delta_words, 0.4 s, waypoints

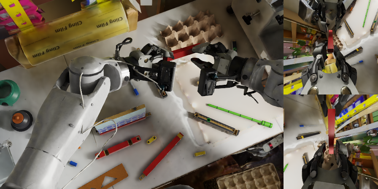R 150 796 374, -80 36 48, 5 -76 64, 31. L 67 767 349, 78 44 44, -5 76 -65, 18. Camera 1063, 0 95 30, 100 0 0

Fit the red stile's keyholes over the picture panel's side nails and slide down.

R right 17 up 10 near 10 tipaway 0 open 1 L right 0 close 15
